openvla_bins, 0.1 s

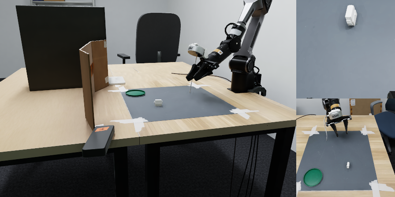R 177 -85 911, -74 62 -25, -37 -7 93, 46. Camera 300, 0 -95 -31

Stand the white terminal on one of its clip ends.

122 138 124 131 132 128 116
